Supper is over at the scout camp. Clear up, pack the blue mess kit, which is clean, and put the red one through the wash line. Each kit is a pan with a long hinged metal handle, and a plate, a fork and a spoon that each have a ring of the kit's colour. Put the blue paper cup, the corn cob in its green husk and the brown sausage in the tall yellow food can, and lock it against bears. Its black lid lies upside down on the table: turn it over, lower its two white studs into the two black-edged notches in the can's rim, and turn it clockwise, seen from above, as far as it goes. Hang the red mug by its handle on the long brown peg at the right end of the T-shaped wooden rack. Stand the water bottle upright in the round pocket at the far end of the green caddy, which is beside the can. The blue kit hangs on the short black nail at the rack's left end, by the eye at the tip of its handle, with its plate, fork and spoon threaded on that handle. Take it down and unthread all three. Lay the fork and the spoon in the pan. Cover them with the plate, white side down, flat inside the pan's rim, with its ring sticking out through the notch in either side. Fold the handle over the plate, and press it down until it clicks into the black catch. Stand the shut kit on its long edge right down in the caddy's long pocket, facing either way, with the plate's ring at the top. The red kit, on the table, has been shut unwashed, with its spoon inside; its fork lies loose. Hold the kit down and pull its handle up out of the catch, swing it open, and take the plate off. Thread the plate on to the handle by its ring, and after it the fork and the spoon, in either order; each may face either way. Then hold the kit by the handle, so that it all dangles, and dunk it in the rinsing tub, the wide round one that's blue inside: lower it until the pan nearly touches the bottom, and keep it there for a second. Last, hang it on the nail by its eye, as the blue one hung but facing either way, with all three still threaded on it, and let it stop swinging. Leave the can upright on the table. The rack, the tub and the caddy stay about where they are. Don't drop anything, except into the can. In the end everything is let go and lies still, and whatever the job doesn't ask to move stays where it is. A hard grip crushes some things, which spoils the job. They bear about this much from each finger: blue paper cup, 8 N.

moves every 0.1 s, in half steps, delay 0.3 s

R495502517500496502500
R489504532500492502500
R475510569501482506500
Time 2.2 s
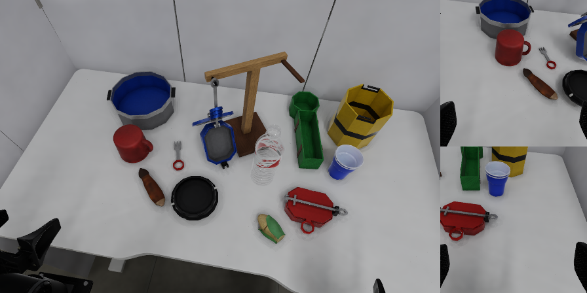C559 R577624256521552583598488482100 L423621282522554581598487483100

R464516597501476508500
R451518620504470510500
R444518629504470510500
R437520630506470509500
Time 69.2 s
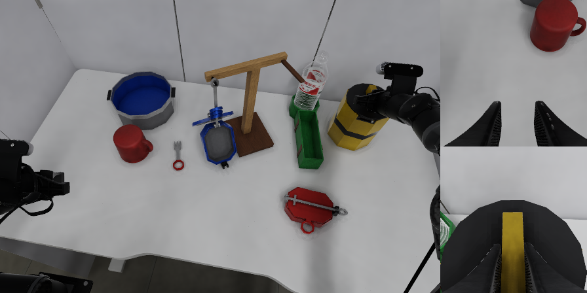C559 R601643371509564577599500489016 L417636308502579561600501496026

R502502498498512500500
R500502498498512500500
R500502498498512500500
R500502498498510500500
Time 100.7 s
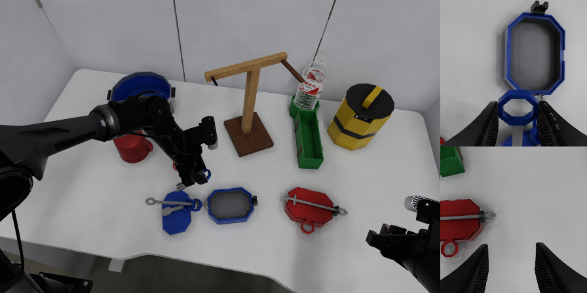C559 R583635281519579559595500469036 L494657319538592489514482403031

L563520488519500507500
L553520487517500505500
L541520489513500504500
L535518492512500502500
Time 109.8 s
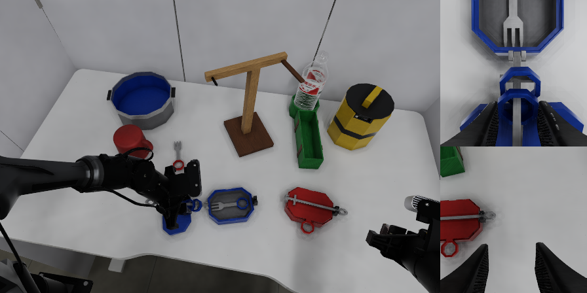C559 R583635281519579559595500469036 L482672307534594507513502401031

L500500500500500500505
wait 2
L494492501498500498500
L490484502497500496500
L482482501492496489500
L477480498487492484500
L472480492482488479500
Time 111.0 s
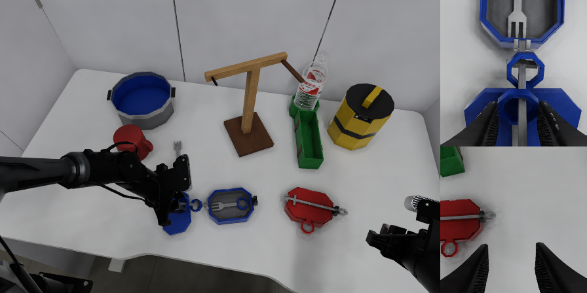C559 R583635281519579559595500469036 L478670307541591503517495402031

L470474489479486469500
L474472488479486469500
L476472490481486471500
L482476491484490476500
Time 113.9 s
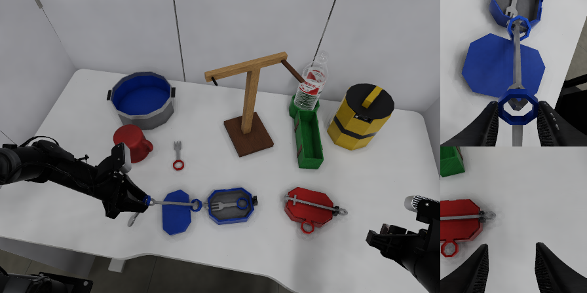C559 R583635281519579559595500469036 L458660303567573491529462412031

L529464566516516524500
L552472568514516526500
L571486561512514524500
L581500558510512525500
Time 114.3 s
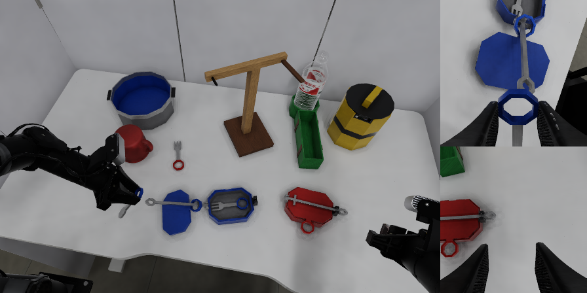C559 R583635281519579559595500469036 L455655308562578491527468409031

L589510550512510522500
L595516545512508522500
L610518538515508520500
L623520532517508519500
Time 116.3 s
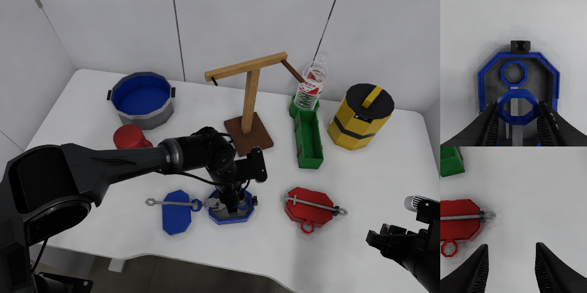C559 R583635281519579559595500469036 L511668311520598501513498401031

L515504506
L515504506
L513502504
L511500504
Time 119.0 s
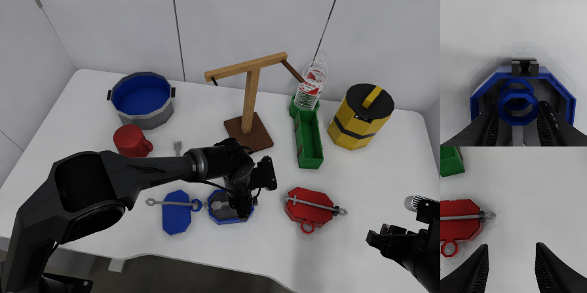C559 R583635281519579559595500469036 L515677312511599502514501401031

L497510492
L497508494
L497506496
hold
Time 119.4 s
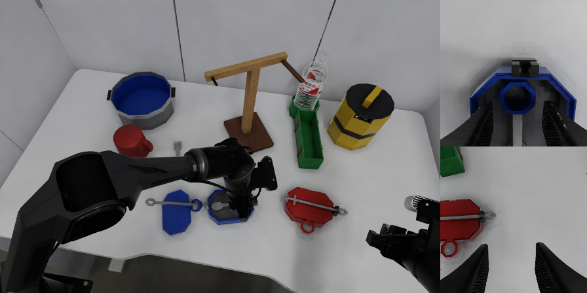C559 R583635281519579559595500469036 L515677312510599502514501401039

hold
hold
hold
hold
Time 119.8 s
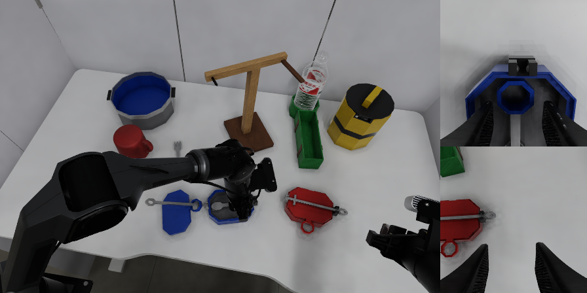C559 R583635281519579559595500469036 L515678311509600501514500401039

L498482498
L496464499
L486446498500498500507
L477428498502498498507
L446434495
L413450490
L392468488500496500500
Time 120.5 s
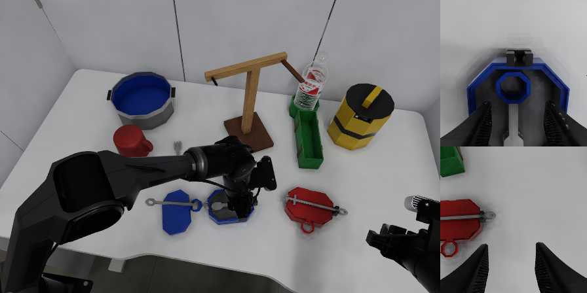C559 R583635281519579559595500469036 L514674311508600501514500401043

L389476490
L408480493
L424482494503498495500
L446488495503500495500
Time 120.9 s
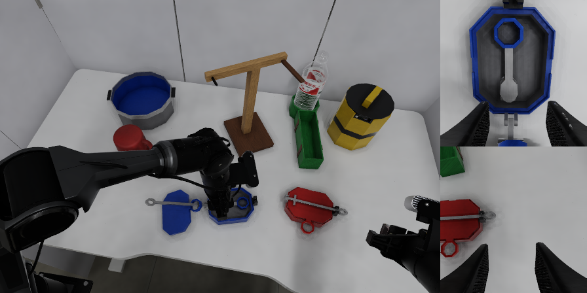C559 R583635281519579559595500469036 L500665308507600500516499401045

L461490496
L478494500
L488496502
L496498503
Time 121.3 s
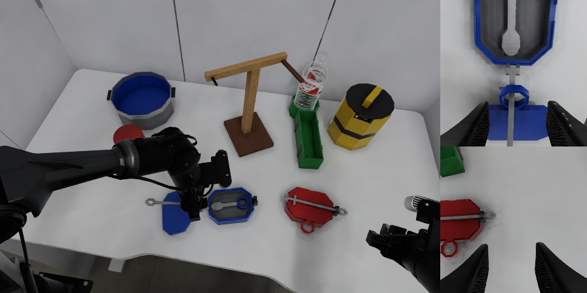C559 R583635281519579559595500469036 L488662306507600501517500401045

L496500503
L496500503
L498498502
hold
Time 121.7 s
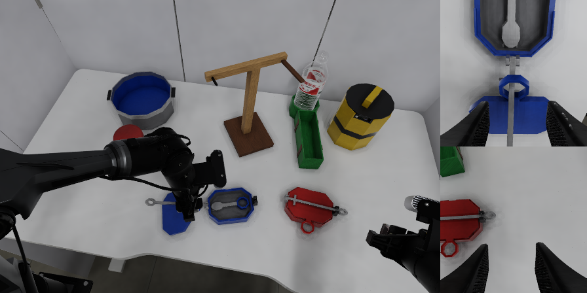C559 R583635281519579559595500469036 L486662306508600501516500401045

hold
hold
hold
hold
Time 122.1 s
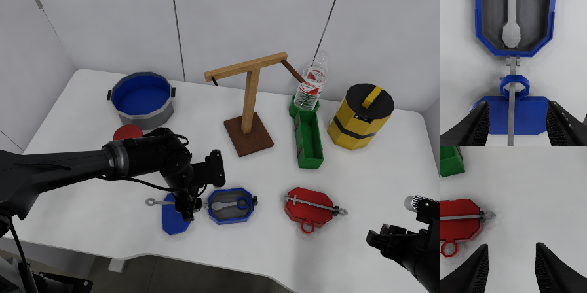C559 R583635281519579559595500469036 L486661306509600502516500401045

hold
L502516502502500498500
L503532504
L507548503501502496500
L507560503
L506556501
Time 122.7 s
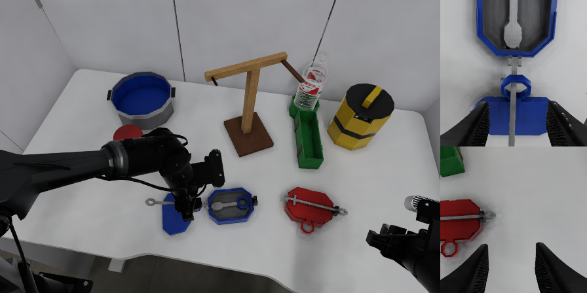C559 R583635281519579559595500469036 L486662306510599502517501401045

L506546501
L504528501
L502516500
L498510498
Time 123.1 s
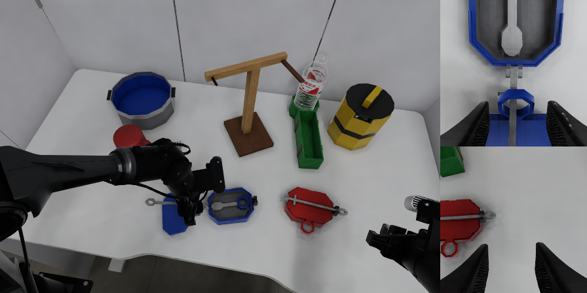C559 R583635281519579559595500469036 L487670306512599503515501401045

L498510498
L498508498498502502491
L498508500500502502491
L498506500500500502482
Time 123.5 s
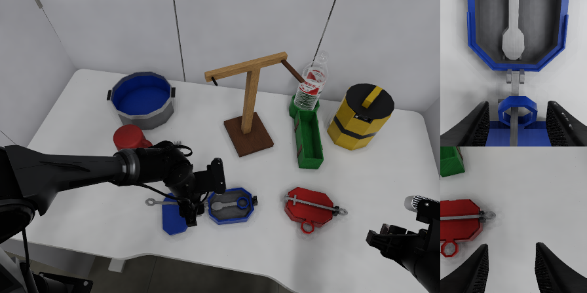C559 R583635281519579559595500469036 L487671307512599503516501401045

L500504500500500502482
L500504500500500502482
L500502500500500500491
L500502500500500500491
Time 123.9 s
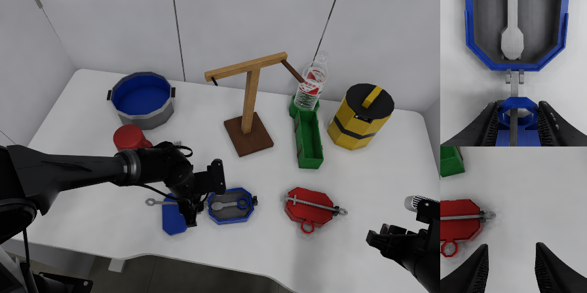C559 R583635281519579559595500469036 L487672307512599503515501401031

L500502500500500502491
L500502500
hold
hold
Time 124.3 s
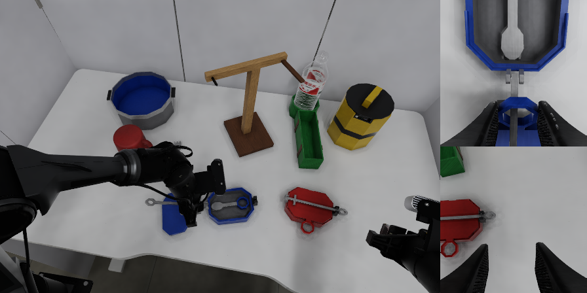C559 R583635281519579559595500469036 L487672307512599503515501401031

L490498500498504498490
L480492501497506496490
L459486499500506488490
L444476495503504479490
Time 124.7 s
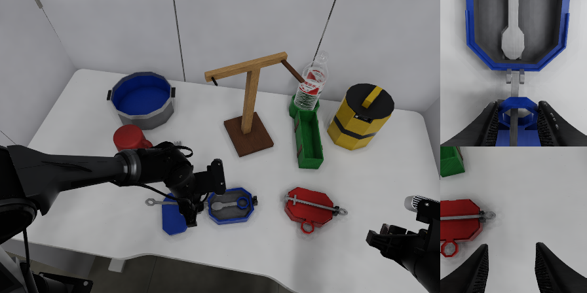C559 R583635281519579559595500469036 L487672307512599503516501401031

L442470495504500473490
L446466495503500471490
L453468496504500473490
L457468495506500475490
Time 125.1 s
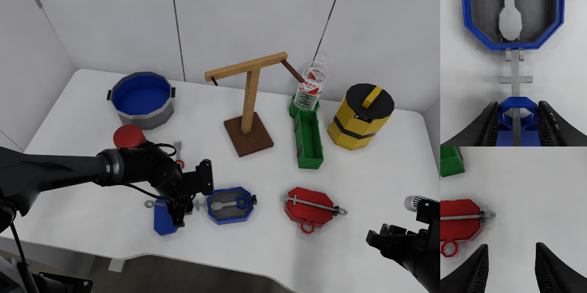C559 R583635281519579559595500469036 L481671306517598502512500401031

L461470496506500477490
L465472496506500477490
L473476498505500481490
L480478499504500485490
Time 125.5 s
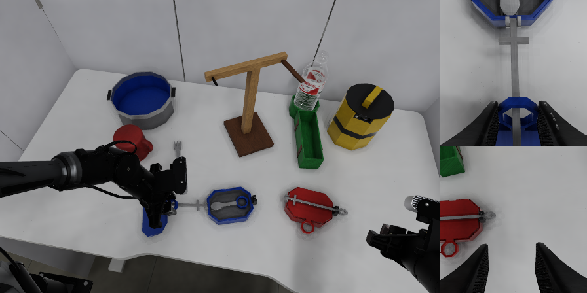C559 R583635281519579559595500469036 L473667305530595503513499401031

L490482502502500489490
L496486499503500493490
L500488498
L500488500
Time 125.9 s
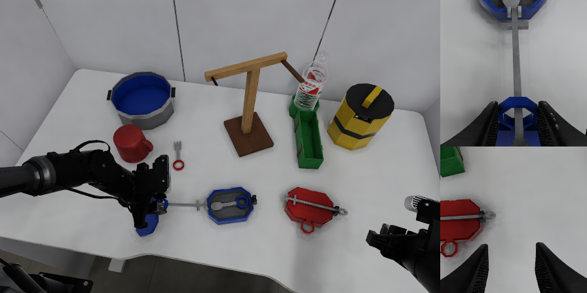C559 R583635281519579559595500469036 L468665305538592504513499401031

L502488500
L502488500
L502490500
L500494500
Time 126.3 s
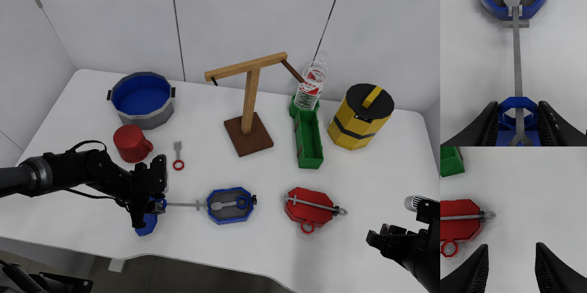C559 R583635281519579559595500469036 L468665305539592505513500401031

hold
hold
hold
hold
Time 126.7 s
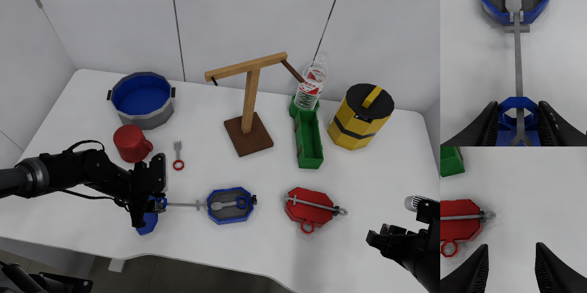C559 R583635281519579559595500469036 L468663305541591506513501401031

R487506508497492505510 L495500497499498496490
R475512518495486509510 L491498495499496494490
R447524537489474520505 L483494493501496494490
R426530555487464529500 L479490493501496496490
R404534569484454537500 L473488494
R393536577483448541500 L471486495
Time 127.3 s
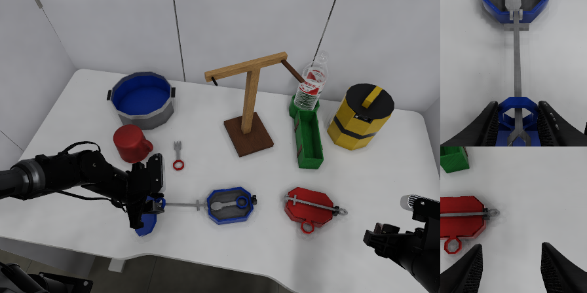C559 R581637282515581557596502473045 L467663304542590506514500401031

R389540577483448543500 L468486493
R389542575483448543500 L468488491
R397540564485452541500 L462486490
R406536556486456537500 L458482491
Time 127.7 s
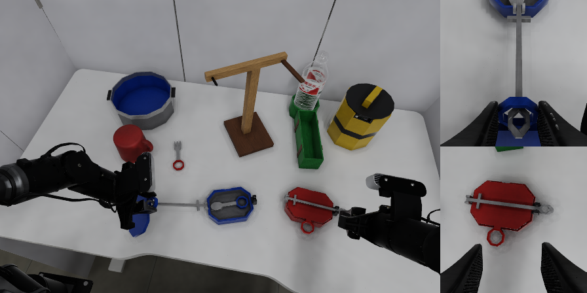C559 R567643292485586548598520495046 L463661304544589508517501401031

R422528545489464532500 L462478492501508504490
R433524536490468528500 L471478495501514506490
R447516525493476521500 L490470502504528513490
R458510517495480517500 L508458513511542516490
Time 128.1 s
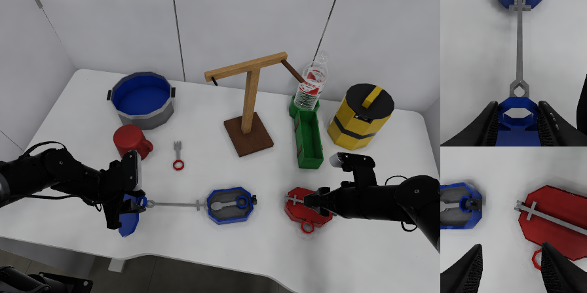C559 R552651303457584533590540515046 L457658303545589508517500402031

R471502509498488512500 L527448518515554520490
R480498503499492508500 L537446518516558522490
R486496500499496506500 L549450514516560524490
R488496500499496504500 L555454511516560526490
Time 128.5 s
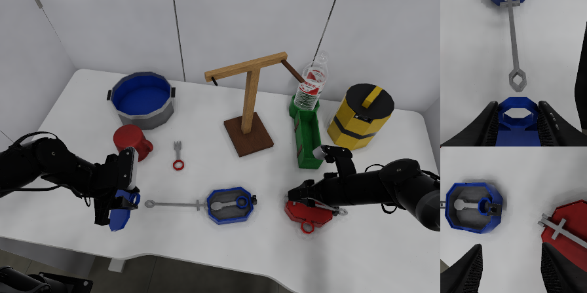C559 R546655307446581524584549523046 L456652303541591505501505400031

R488496500499496504500 L564464510516560526490
R488496500499496504500 L572472508518560525490
R492498499 L582486503519560527490
R494498499 L589498497519560527490
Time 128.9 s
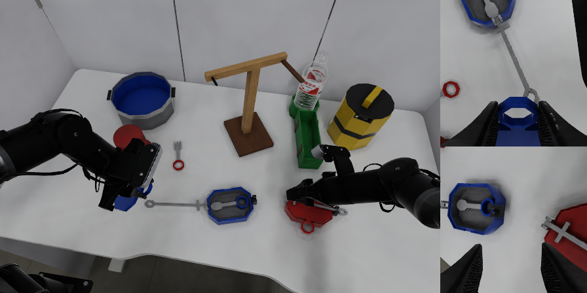C559 R545655308445580524583550524046 L464643306531595501466512407031

L596516490521560527490
L599530486520560525490
L600544479520558523490
L599554473520558523490
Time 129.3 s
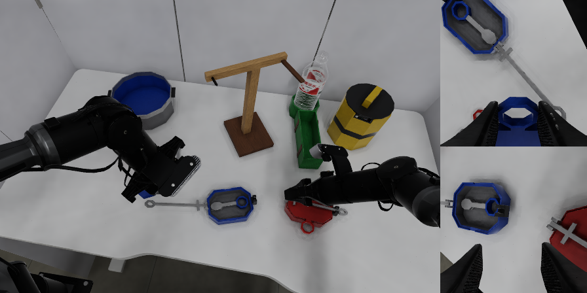C559 R544655307443579522582552525046 L478641305519598502435514425031

L594562470520556521490
L592568468519554519490
L584568472519550515490
L577566477516546513490
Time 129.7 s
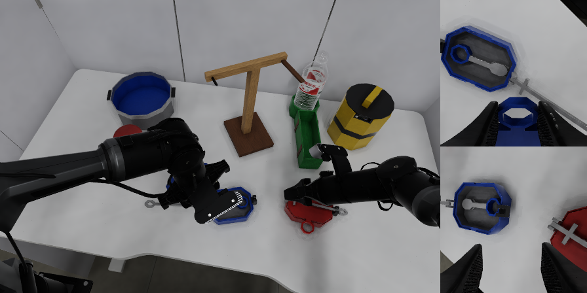C559 R544655307443579522582552525046 L494649301507600506413509451031

L561562490513534508490
L546558498511524504490
L530546507508514501490
L522536511508508499490
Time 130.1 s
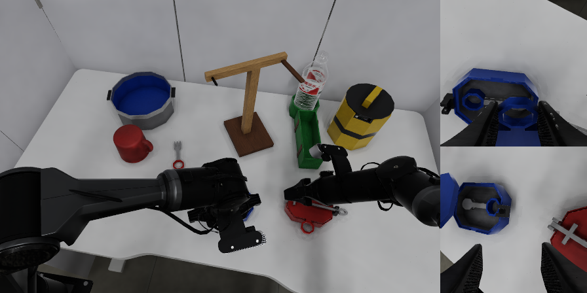C559 R544655307443579522582552525046 L505661295498599512403501476031

L516518510506504497490
L513510506506504497490
L509504505
L509504505
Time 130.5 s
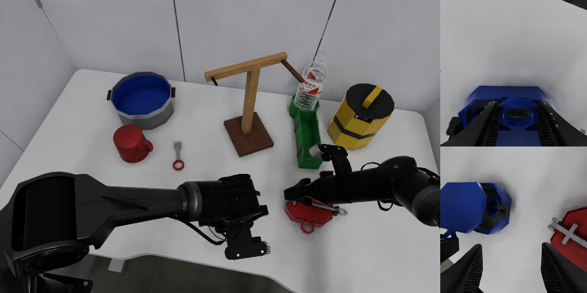C559 R543655307443579522582552525046 L509668295497599514401500483031

L507504503
L507504503
L506504501
L504502501
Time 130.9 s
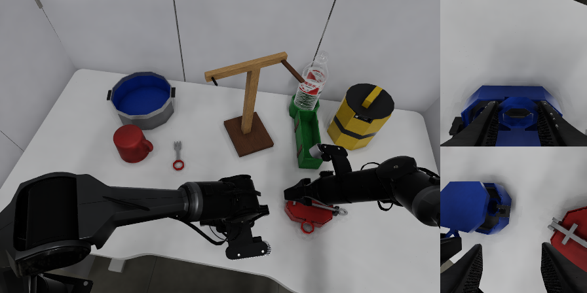C559 R543655307443579522582552525046 L509668295498599515401501483031

hold
hold
hold
L503502495500500500507
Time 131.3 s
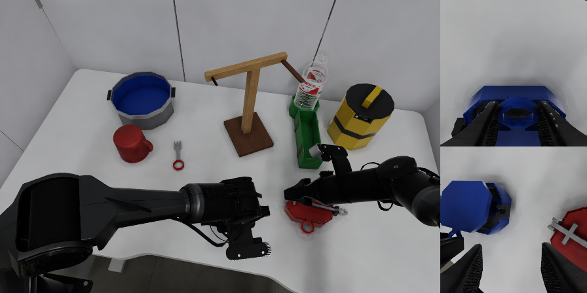C559 R543655307443579522582552525046 L510669295498599516401501485031

L507504491498500498500
L507506493
L505508495
L504510497
L502510498
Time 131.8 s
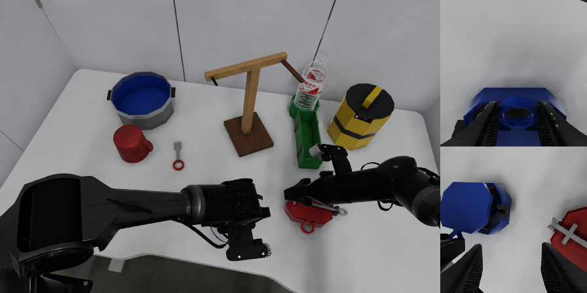C559 R543655307443579522582552525046 L510670295498599516401501485031

L499512496
L499512496
L497514496
L495514497
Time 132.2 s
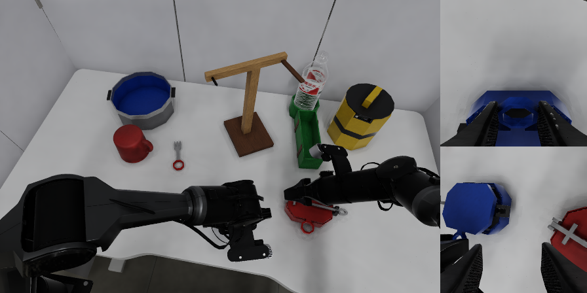C559 R543655307443579522582552525046 L511671295499599516401502486031

L495512497
L495508497
L493506497
L493504497
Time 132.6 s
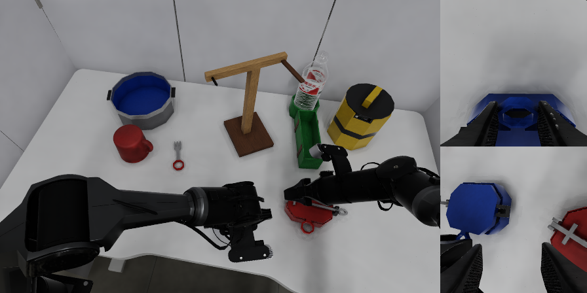C559 R543655307443579522582552525046 L512672295500599516401502486031

L493504497
L495502497
L496502499
L496502499
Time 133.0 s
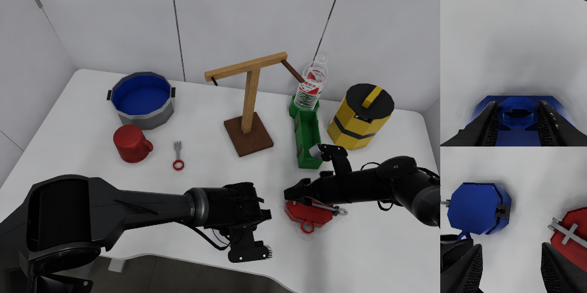C559 R543655307443579522582552525046 L511673295500599516401502486031

L496502499
hold
hold
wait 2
L498500500500500500508
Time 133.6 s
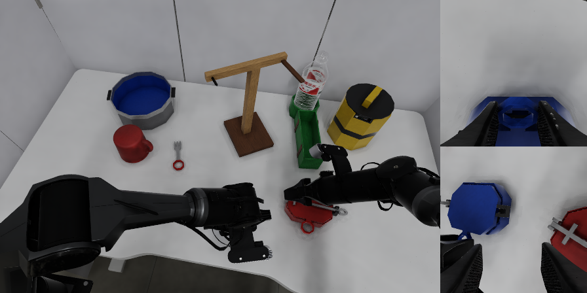C559 R543655307443579522582552525046 L511673295500599516401502486031

L494502501500498502500
L495504505
L495502507
L498502511
L500504512
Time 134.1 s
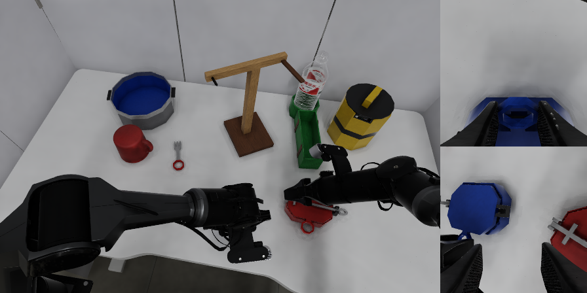C559 R543655307443579522582552525046 L511674294500599516401502486031

L500506510
L500510510
L502512510
L499514508
L499516508
L498518511
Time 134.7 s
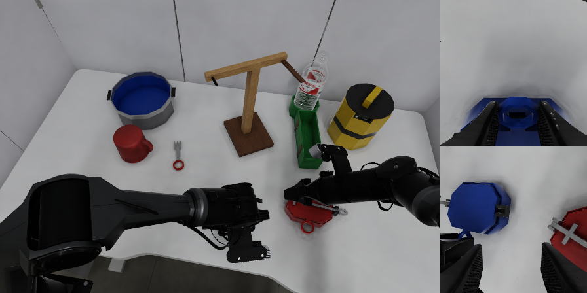C559 R543655307443579522582552525046 L510674295499599516401501485031

L498518511
L498518511
L497514509
L497510509
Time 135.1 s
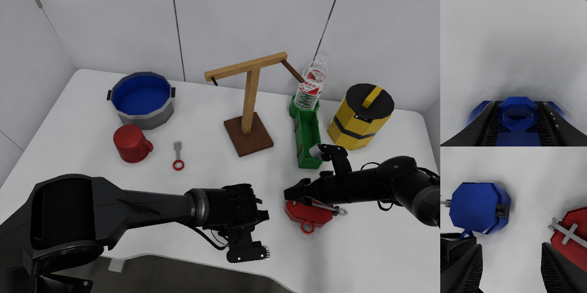C559 R543655307443579522582552525046 L510676295499599515401501485031

L499508508
L499506508
L499506508
L499506508
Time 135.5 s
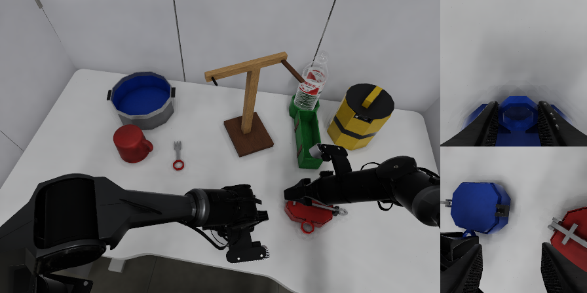C559 R543655307443579522582552525046 L510677295499599515401501485031

L499504508
L501502506
L501500506
L503498504
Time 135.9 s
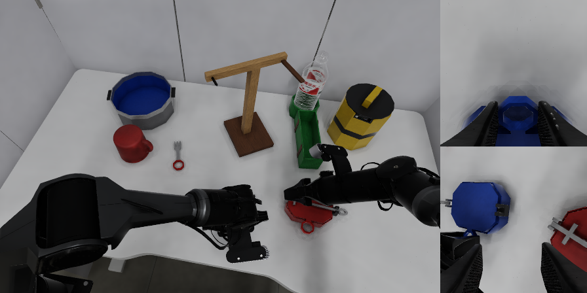C559 R543655307443579522582552525046 L510678295499599515401501485031

hold
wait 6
L500500500500500500531
L500500500498500500531
L502498498498500500519
